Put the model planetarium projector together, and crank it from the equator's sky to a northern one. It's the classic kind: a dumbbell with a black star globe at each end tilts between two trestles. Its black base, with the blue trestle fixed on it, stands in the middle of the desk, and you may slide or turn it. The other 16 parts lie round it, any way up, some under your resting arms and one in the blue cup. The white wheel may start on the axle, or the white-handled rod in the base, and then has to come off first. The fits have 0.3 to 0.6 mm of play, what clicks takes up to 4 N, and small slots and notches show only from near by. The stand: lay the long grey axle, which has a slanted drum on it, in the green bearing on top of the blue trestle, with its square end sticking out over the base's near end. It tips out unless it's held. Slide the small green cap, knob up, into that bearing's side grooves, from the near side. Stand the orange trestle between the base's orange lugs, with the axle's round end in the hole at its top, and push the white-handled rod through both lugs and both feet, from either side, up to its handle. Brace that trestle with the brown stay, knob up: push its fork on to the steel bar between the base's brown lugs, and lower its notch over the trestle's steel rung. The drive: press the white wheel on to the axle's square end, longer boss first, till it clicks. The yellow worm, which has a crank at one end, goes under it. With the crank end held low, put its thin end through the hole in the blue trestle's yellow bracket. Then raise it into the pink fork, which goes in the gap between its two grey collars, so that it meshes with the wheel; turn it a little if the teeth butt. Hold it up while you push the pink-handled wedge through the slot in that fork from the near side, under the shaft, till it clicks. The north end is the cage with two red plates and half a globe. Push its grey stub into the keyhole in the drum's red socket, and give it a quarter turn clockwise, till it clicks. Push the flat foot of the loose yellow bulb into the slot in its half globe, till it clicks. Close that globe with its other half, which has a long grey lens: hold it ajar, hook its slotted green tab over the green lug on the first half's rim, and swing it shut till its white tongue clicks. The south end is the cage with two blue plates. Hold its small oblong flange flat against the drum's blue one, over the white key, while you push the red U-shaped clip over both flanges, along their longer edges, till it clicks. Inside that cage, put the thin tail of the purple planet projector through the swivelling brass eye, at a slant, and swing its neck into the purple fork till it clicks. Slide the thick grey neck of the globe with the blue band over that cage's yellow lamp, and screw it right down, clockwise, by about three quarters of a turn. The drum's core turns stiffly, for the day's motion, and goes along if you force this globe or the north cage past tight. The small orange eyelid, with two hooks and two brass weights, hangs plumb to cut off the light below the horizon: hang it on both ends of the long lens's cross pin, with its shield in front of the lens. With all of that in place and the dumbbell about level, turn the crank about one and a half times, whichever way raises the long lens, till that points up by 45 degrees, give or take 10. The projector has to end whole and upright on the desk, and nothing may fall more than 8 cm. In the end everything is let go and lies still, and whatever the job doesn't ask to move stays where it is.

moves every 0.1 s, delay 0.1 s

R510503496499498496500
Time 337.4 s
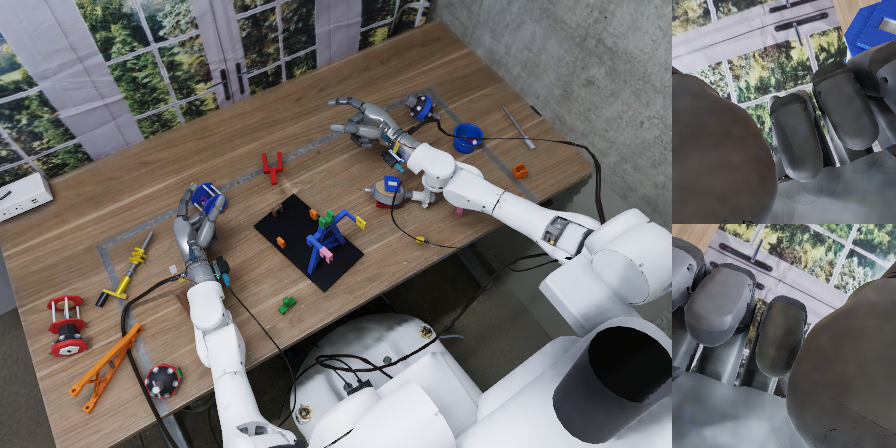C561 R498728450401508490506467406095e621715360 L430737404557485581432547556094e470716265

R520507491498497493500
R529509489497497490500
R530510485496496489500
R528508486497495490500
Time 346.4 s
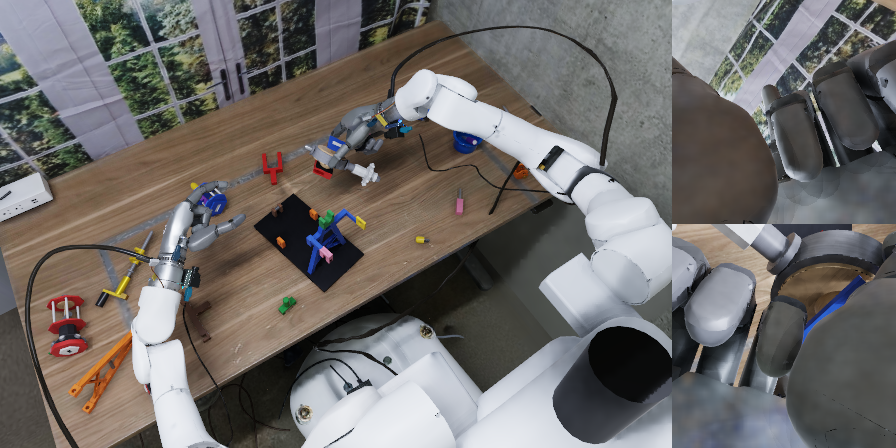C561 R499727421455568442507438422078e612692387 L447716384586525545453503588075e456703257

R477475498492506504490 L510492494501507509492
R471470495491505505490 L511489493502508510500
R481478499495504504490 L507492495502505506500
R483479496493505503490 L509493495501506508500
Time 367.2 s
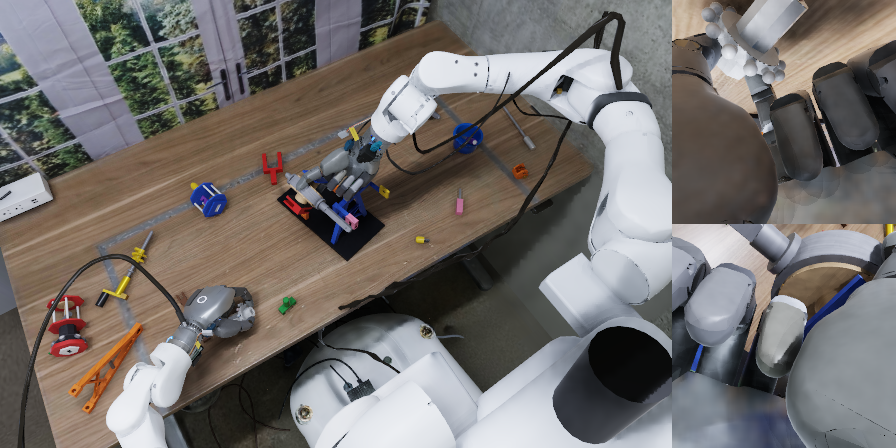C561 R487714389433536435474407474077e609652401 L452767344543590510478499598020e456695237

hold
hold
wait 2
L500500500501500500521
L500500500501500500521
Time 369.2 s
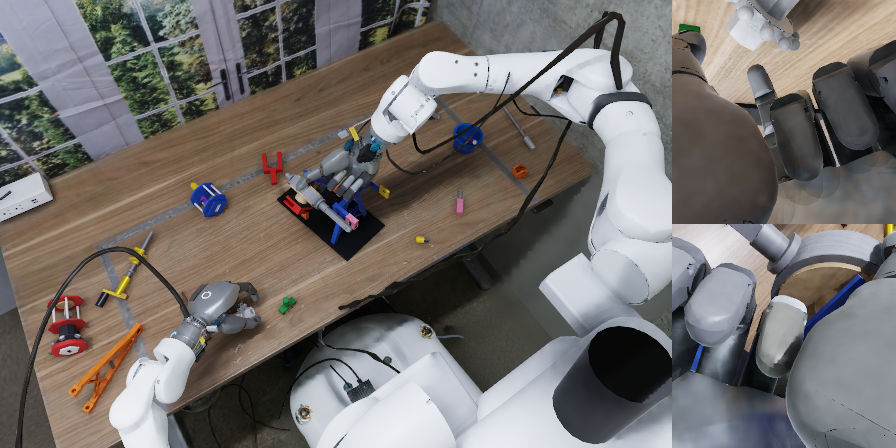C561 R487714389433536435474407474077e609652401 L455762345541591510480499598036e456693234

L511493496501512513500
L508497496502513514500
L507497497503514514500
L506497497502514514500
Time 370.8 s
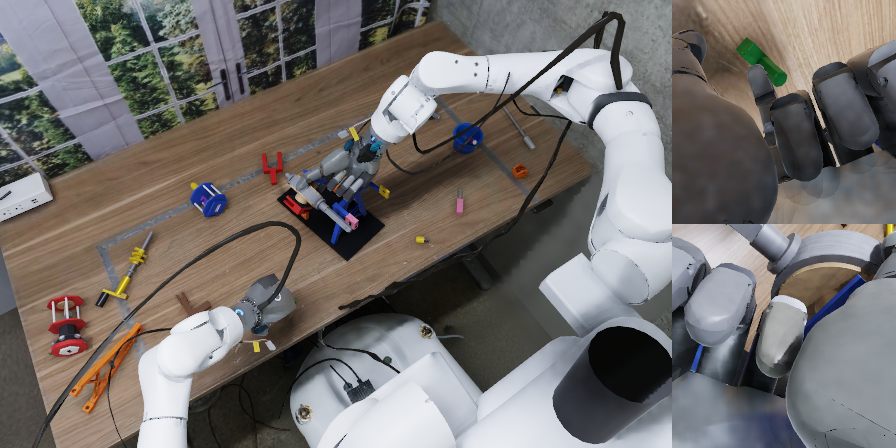C561 R487714389433536435474407474077e609652401 L465760337466593516556506582036e451683232

L507498498502511511500
L506498498501509509500
L505500496500507506500
L503501497500504503500
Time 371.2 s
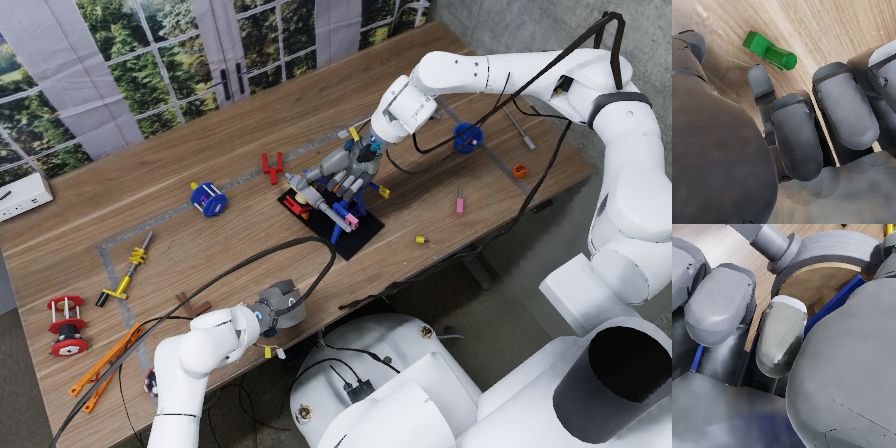C561 R487714389433536435474407474077e609652401 L466759337457587523564512576036e451683231

L503501498
L501501499
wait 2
L505494506502501499500
L509487513504502497500
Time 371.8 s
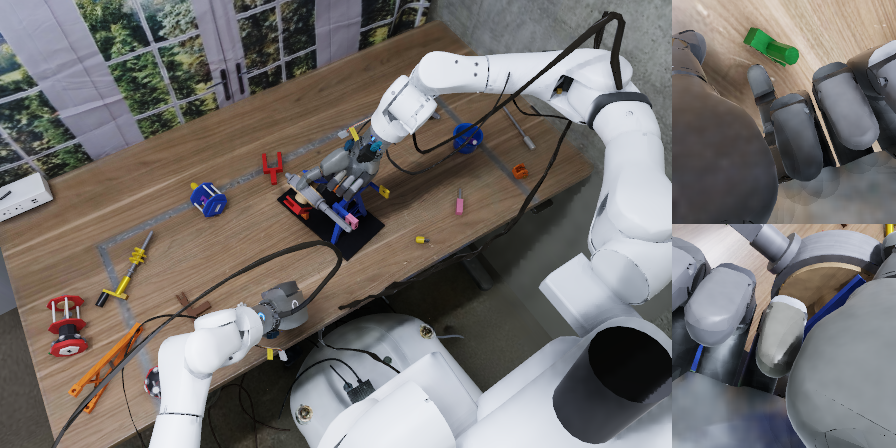C561 R487714389433536435474407474077e609652401 L467759337457587525566512574036e451683232

L515492522506503495500
L515500524506504496500
L513504518505503496500
L507508513503502497500
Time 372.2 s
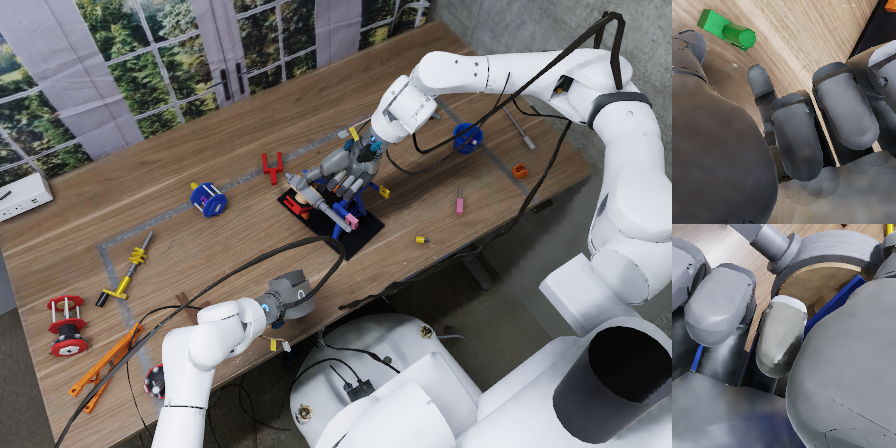C561 R487714389433536435474407474077e609652401 L472757344462587532570504572036e451686235

L502513509
L502511506
L501508505501501499500
L498508504
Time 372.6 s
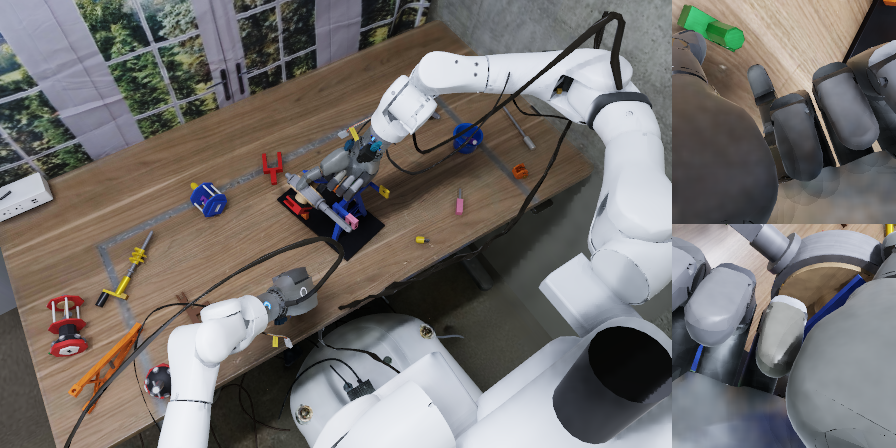C561 R487714389433536435474407474077e609652401 L474761348464587535571501570036e452689237

L498508503
L500505502
L499504502
L498506502
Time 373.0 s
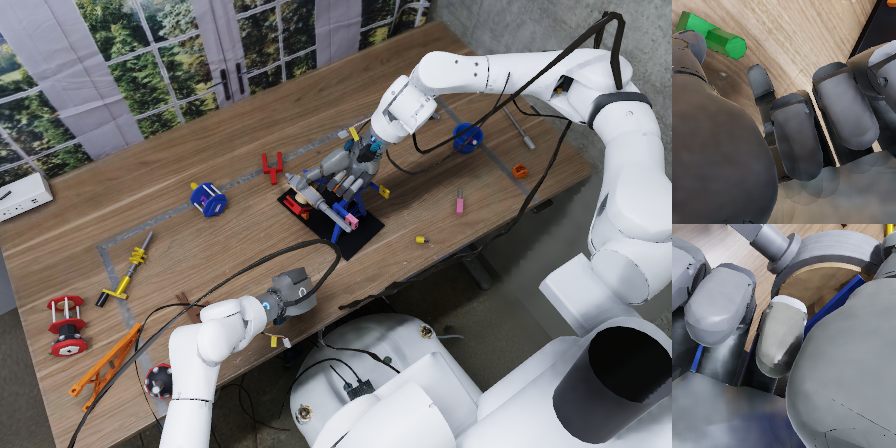C561 R487714389433536435474407474077e609652401 L473763348465587535571500570036e452690238

L497507503
L498506503
L499503502500499500463
L500501501500500500463
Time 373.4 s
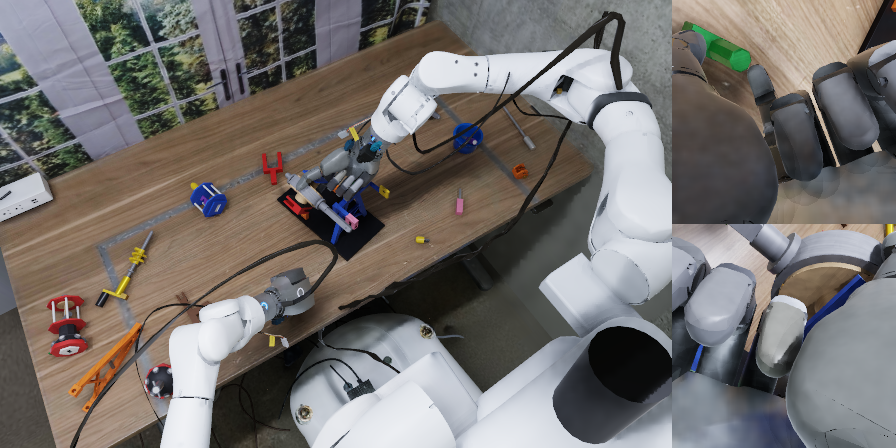C561 R487714389433536435474407474077e609652401 L472766349464587535571501570024e452691239

L501500500500500500491
L501500500500500499491
L501500500500500499491
hold
hold
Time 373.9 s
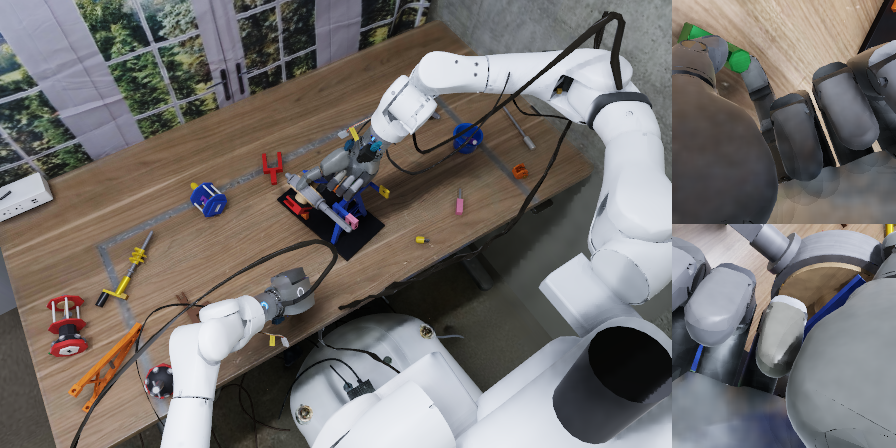C561 R487714389433536435474407474077e609652401 L472766349465587535571500570012e452691239

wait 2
L500494500
L500487500
L498476501
L498467502501500500491
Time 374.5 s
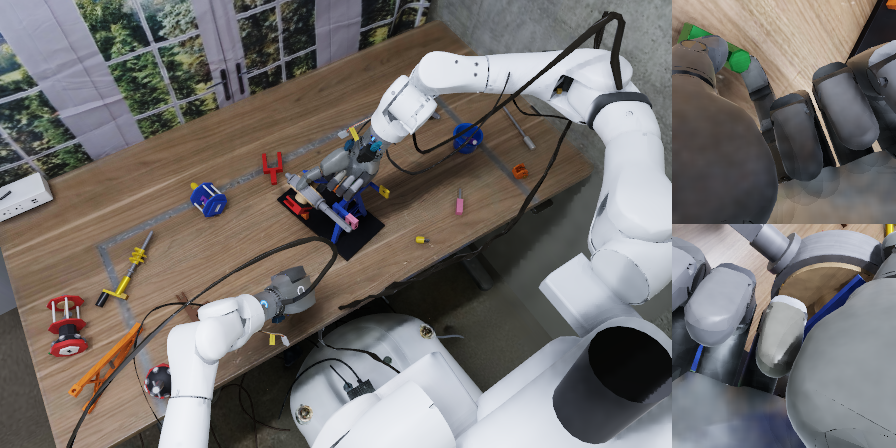C561 R487714389433536435474407474077e609652401 L473761349466588535571499571012e452690238

L499455505504499495491
L499447508507497491491
L500445509509497489491
L501446509510497488491
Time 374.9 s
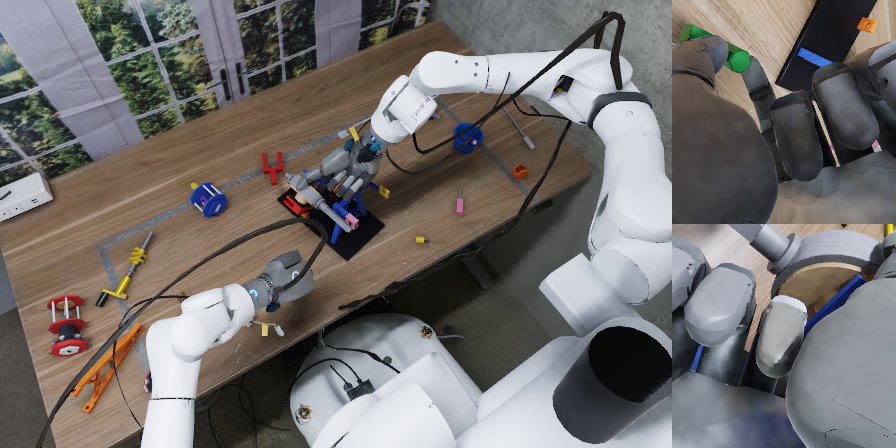C561 R487714389433536435474407474077e609652401 L475741352477588541568484571012e450686237

L501447509510498487491
L501447510511498487491
L501451509510499488491
L502456508510500489491e501498497
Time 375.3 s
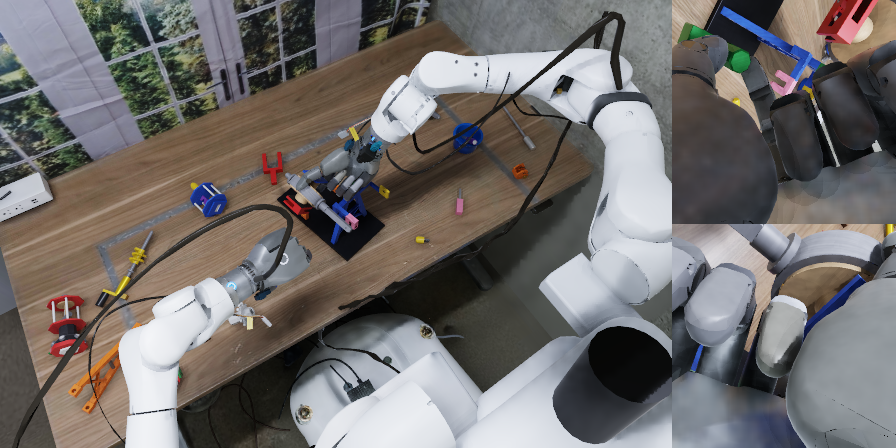C561 R487714389433536435474407474077e609652401 L477722355492585552562464569012e451684234

L500467506508500492491
L500476504505500494491
L499488502502500497491
L499496501
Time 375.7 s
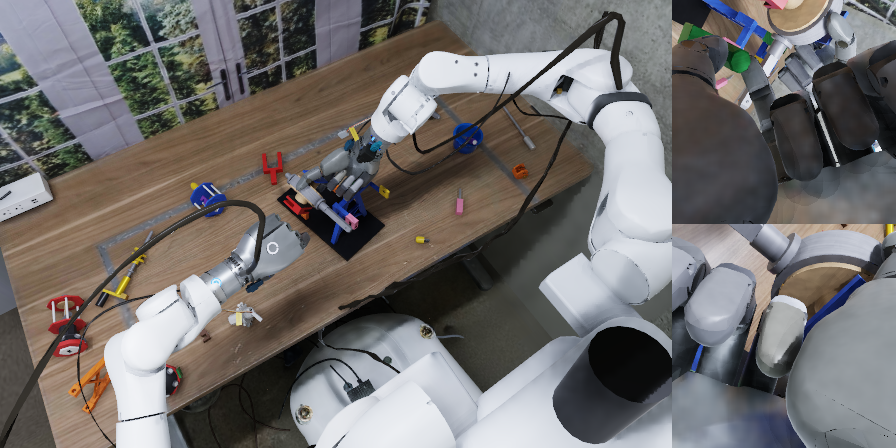C561 R487714389433536435474407474077e609652401 L478709357502580560558450565012e451684234

hold
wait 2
R502501505500499499490
R505503510
R505502514500499500490
